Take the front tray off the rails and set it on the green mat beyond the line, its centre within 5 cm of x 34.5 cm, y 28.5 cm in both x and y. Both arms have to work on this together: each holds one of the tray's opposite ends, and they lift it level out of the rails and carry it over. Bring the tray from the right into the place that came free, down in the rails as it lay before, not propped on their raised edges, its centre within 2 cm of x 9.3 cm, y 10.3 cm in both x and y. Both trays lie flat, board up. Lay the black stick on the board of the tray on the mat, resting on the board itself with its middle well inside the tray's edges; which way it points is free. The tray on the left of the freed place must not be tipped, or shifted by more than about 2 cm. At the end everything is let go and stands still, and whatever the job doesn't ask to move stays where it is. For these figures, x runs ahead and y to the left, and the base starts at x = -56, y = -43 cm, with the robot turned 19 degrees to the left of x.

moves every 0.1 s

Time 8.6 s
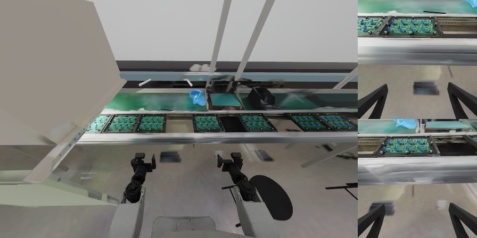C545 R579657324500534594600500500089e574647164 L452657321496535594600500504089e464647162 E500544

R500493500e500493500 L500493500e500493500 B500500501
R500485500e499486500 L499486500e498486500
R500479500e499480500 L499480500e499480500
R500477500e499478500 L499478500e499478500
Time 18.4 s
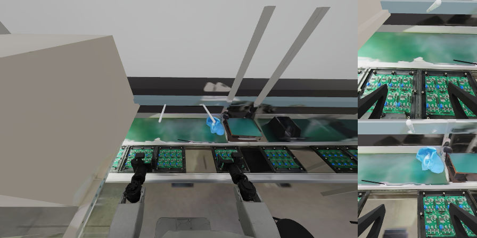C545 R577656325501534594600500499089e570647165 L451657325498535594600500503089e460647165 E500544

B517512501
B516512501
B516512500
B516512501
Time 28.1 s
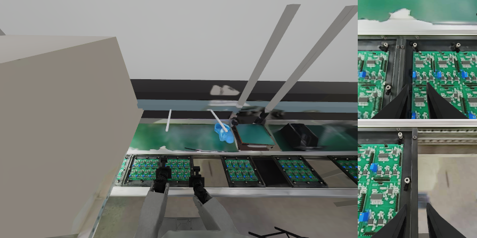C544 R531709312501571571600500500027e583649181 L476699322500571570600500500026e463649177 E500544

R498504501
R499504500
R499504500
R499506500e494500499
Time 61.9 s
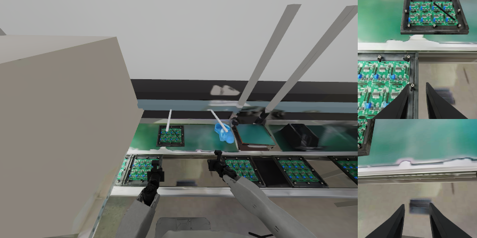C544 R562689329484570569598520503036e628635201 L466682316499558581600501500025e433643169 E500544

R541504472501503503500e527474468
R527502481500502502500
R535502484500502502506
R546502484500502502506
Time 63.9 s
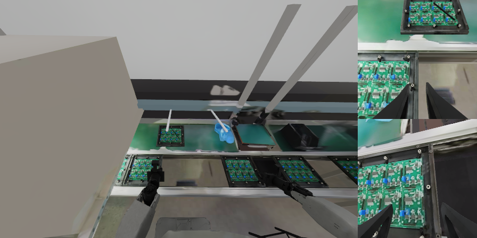C544 R650696311482569570597525499068e658597183 L466682316499558581600501500025e433643169 E500544

R502496503
R501496503
R502495503
R501496503
R501496503e498502498
R500498501
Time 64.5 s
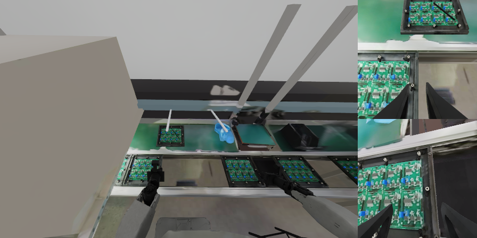C544 R651695313483568571597525500068e659597184 L466682316499558581600501500025e433643169 E500544

hold
R499501498
hold
hold
hold
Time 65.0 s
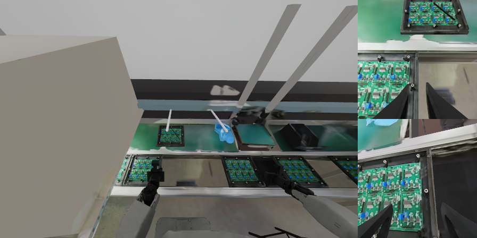C544 R651695313483568571597525500068e658597184 L466682316499558581600501500025e433643169 E500544

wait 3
R500503502
R500507506
R500513511500500499500
R501516515
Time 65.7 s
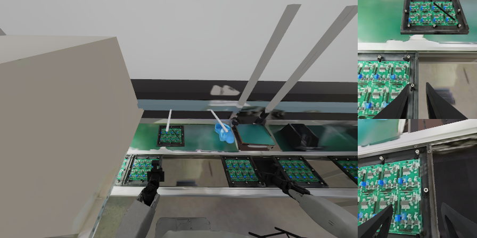C544 R651700314483569570597524500068e657601186 L466682316499558581600501500025e433643169 E500544

R501517515
R501517513
R497512510
R493508508
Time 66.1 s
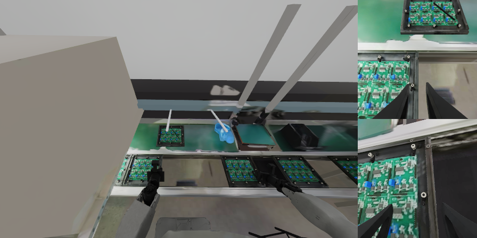C544 R651707317483569570597524500068e654607189 L466682316499558581600501500025e433643169 E500544

R488502507
R484499507
R481498504
R475498504
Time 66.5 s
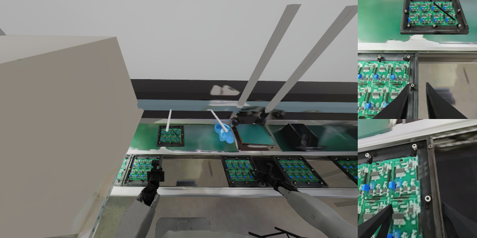C544 R649708318488570571598520497069e652610189 L466682316499558581600501500025e433643169 E500544

R467497505501498503500
R460497504501497504500
R452496503501496506500e488512495
R449497502501496506500e487513494
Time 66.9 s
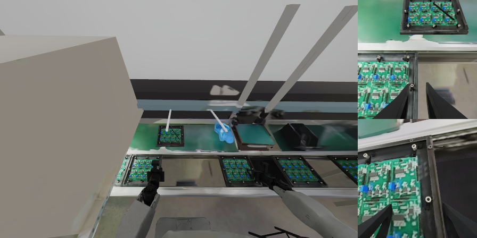C544 R642708320490570571598518496070e650612189 L466682316499558581600501500025e433643169 E500544

R451498502501497506500
R452497502501496505500
R450497502501496506500
R448496501501496507500
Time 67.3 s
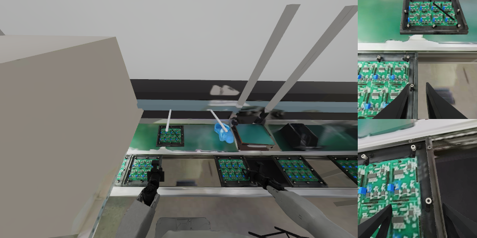C544 R633708320492570571598517495070e647616188 L466682316499558581600501500025e433643169 E500544

R447496501501496507500
R448496502501495506500
R450496502501496506500
R453496501501497505500e485513496
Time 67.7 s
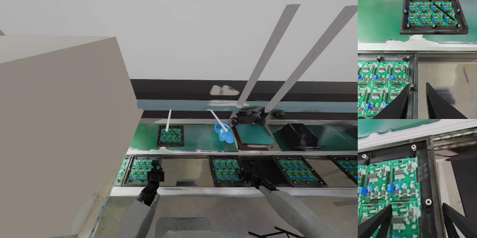C544 R621709321489570570598519496070e643620188 L466682316499558581600501500025e433643169 E500544

R455496500501497505500
R455496501501497505500
R452496503501496506500
R449496504501496506500
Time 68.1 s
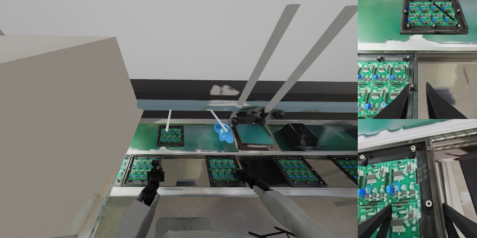C544 R615709321494571570599515494070e640623187 L466682316499558581600501500025e433643169 E500544

R446495502501496507500
R439495499501494510500
R426495499501492512500e481515498
R431494497502494511500e480515496
